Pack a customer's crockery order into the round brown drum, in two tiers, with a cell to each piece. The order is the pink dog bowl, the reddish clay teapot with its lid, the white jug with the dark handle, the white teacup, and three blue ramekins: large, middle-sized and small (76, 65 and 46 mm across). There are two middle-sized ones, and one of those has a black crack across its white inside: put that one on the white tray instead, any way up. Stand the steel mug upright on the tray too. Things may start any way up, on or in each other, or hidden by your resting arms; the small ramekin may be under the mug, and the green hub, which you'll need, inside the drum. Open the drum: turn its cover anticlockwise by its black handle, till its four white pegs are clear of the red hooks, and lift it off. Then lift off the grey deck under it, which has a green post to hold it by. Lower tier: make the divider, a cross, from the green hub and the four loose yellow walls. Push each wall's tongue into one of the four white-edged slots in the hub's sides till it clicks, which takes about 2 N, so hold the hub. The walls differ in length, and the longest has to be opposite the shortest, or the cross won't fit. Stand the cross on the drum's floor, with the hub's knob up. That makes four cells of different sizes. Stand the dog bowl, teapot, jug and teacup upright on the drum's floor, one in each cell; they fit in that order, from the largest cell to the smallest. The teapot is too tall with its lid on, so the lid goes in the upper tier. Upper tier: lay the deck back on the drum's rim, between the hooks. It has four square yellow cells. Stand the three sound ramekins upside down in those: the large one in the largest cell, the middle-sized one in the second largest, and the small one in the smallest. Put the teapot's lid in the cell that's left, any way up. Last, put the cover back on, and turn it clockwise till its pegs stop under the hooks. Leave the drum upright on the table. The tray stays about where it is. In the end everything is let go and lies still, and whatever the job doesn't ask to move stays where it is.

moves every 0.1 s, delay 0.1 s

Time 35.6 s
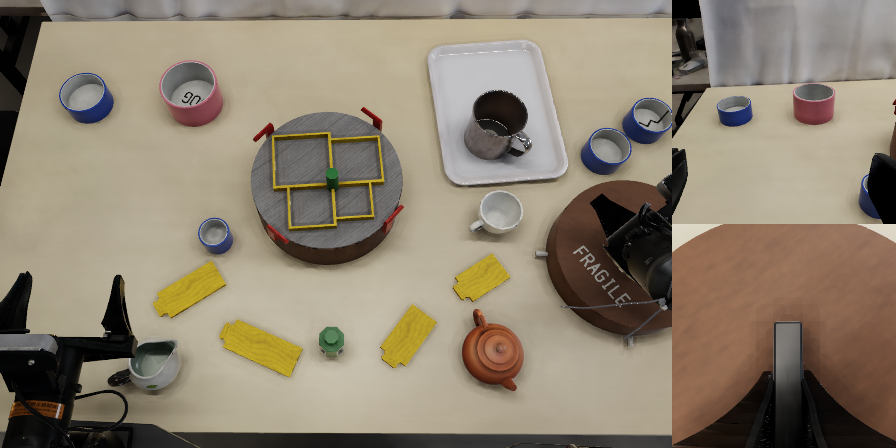C568 R607695318542586529556501417014 L425662297497517599599510502100

R497505495
R497505494
R497505494
R498503495
R499502498
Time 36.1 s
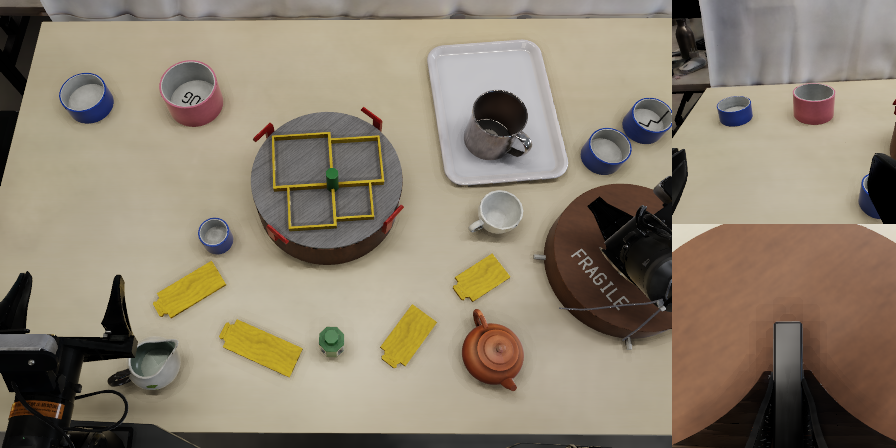C568 R607696317542586529557500418014 L425662297497517599599510502100

hold
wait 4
R500501499499500500523 L504495502497502500500
R500501499499500500523 L508490503494504500500
R498495498500500500518 L517478511487509499460
R496489497 L525470517482513499460
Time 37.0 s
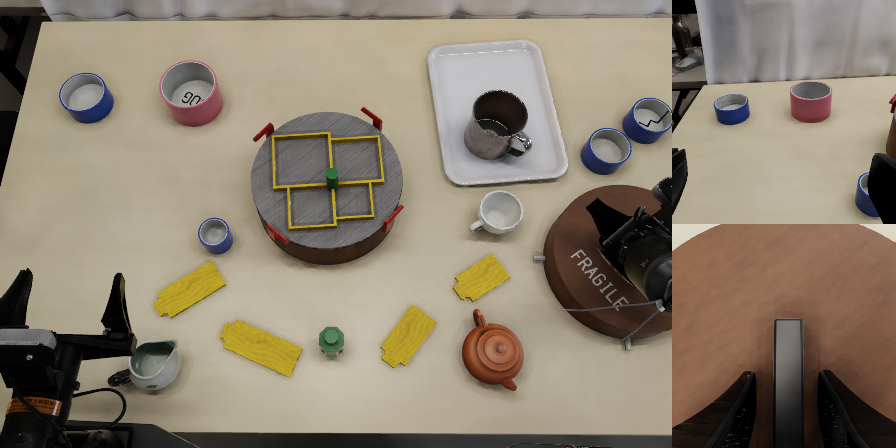C568 R606696317542586528557499418035 L426660297499521598599510499093

R492477494 L533468527478515500460
R489469490 L538470533477516501475
R487460485500497500500 L544479540476517503488
R486454483501493500500 L549486543476516504500
R483447480503483500500 L555497545476516505500
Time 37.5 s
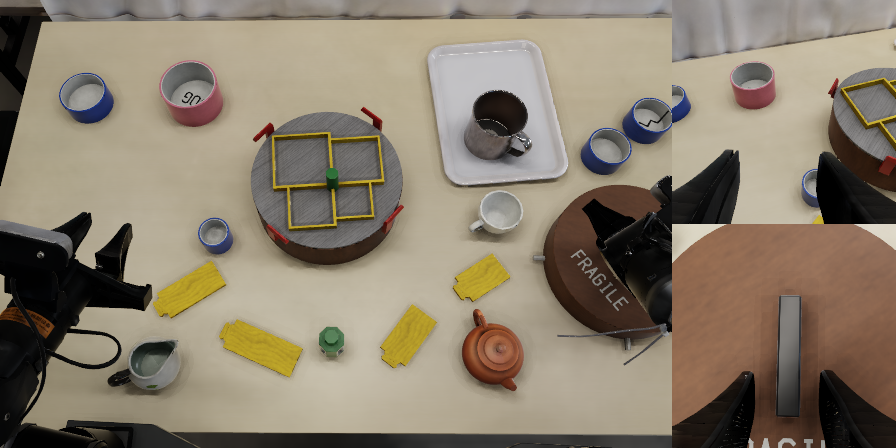C568 R602687313540587530560500420036 L441648310519549585596508474043

R479443476504474500500 L561504545476516506500
R473443472506466498500 L565515542477516506500
R469447469508462496500 L568522539478515507500
R466452468511460492500 L569533532479515507500
R464456469513460490500 L570536527481515508500
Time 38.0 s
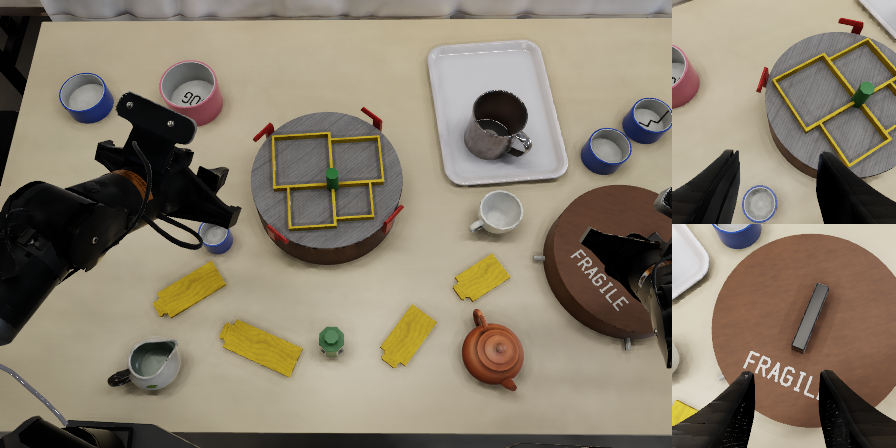C568 R591665303526582551587504451036 L467652328529575559588505452043

R470467475512468491500 L567542519482514508500
R477476481510476492500 L565545513483513508500
R487486490506487496500 L550539505487510506500
R495493495503494498500 L537530501490508505500
R499496498 L520516498495504503500
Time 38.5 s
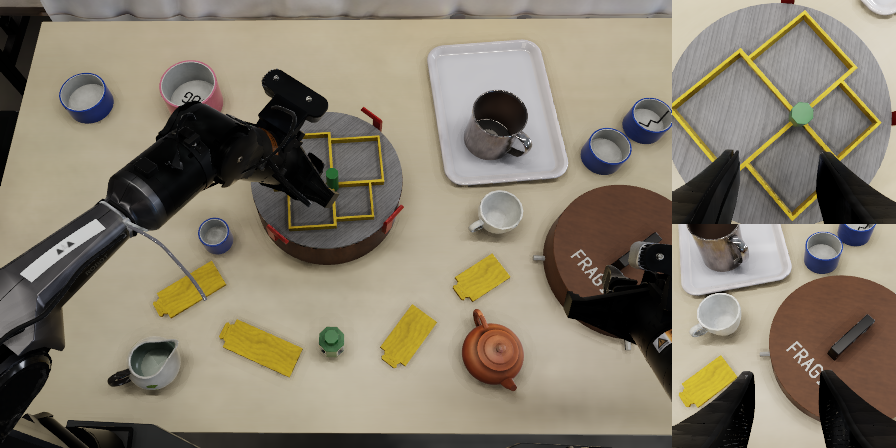C568 R581654295511571570599498487036 L492669336528589536577501437043

R500497499 L510506498497502501500
R500496499 L504500497
R500496499 L502499498
R500497499 L502499498
R500497500 L502500498
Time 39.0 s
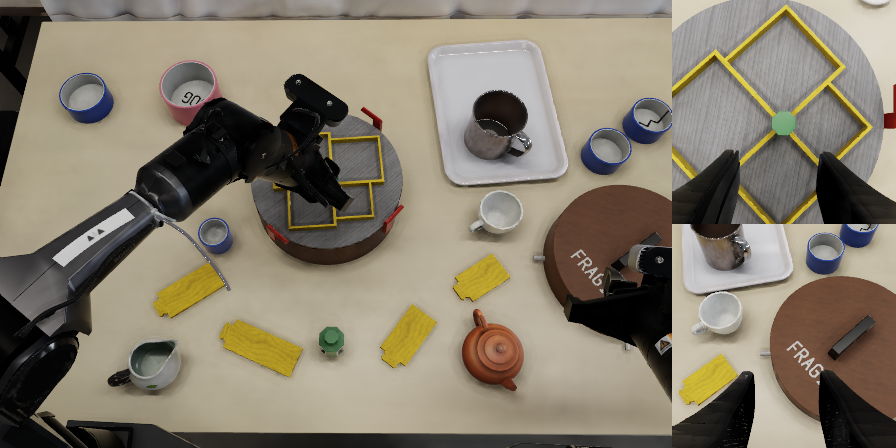C568 R581654295510571570599497488036 L495672336527591532576501435043

R500497500 L502500498
R500498500 L501501498
R500498501
R500498501
R500498501
R500498501
hold
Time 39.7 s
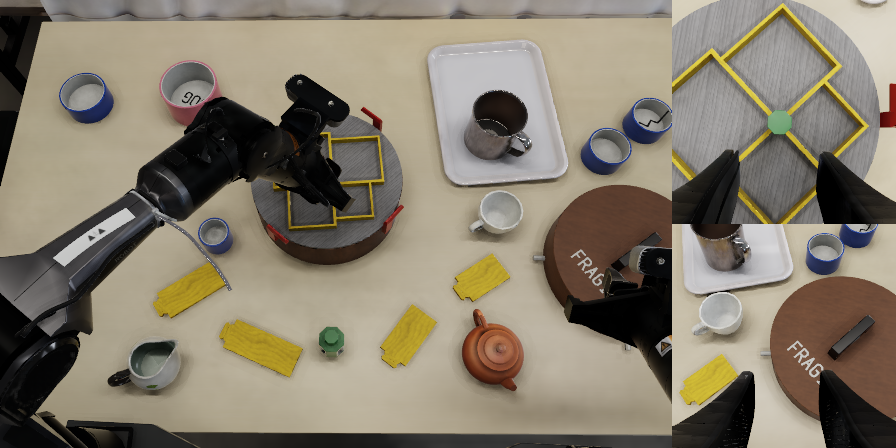C568 R581653295510571570599497488036 L495672335527591532576500435043

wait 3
L501504502
L502508503
L505516506
L507522509
L508526511
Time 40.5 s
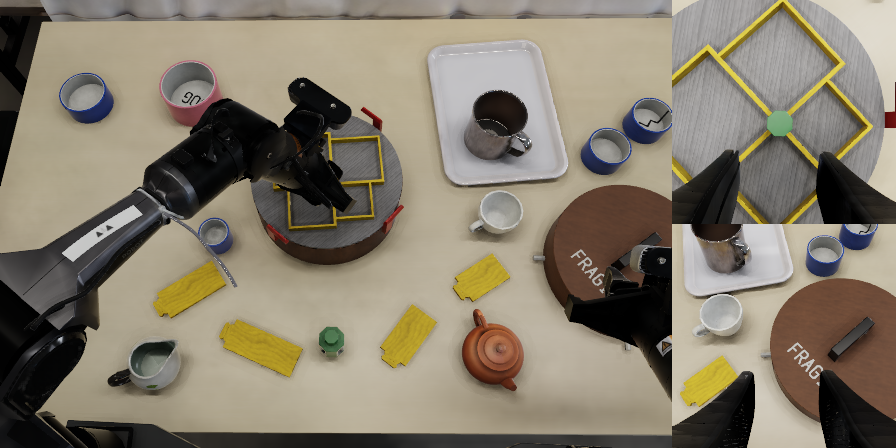C568 R581653295510570570599497488036 L496675336527591530576500435043

L508528511
L508524510502500499500
L508520510
L506513508
L504508506
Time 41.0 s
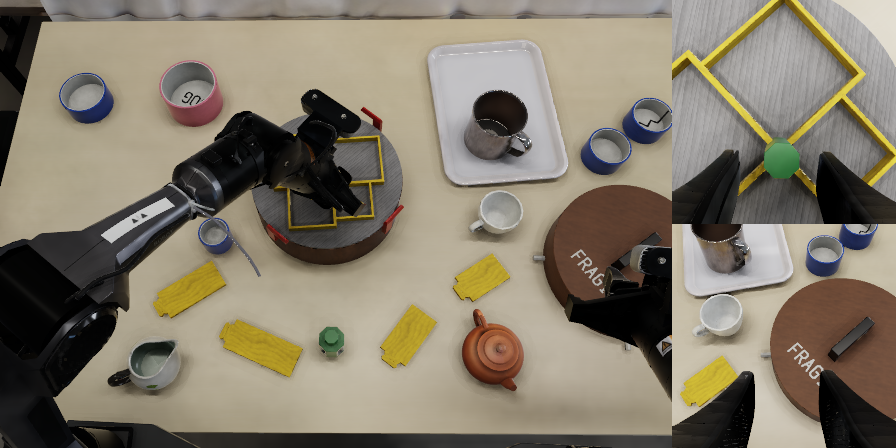C568 R581653295510570570599497488036 L499685339527591531576500435043

L503503504
L502500503
L502499503
L501499503
L501499503
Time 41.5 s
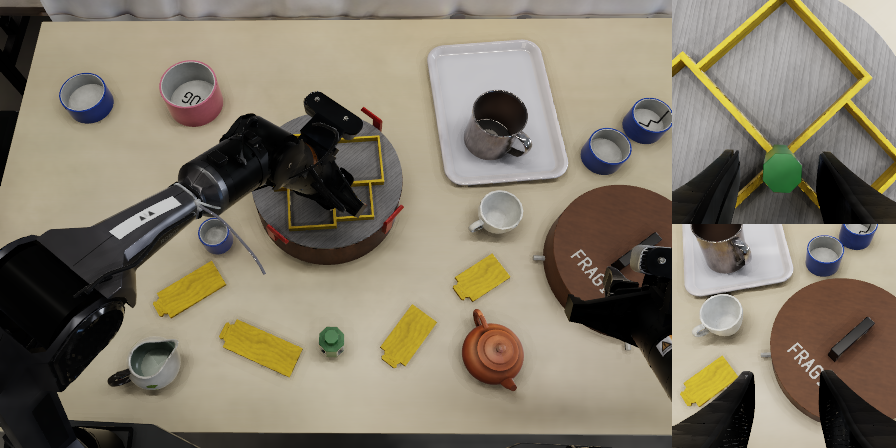C568 R581653295510570570599497488036 L499687340527591531576500435043

L501500502
hold
hold
hold
L499501499500500501464
